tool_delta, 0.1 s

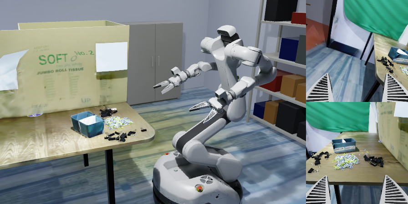R 41 648 2035, -85 35 -40, -43 -1 90, 119. L 260 660 1563, -84 37 -40, -52 -30 80, 119. Base. Camera 816, 0 34 94, 100 0 0

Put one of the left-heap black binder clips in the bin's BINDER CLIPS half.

R500500500500500500499 L500500500 B509504504
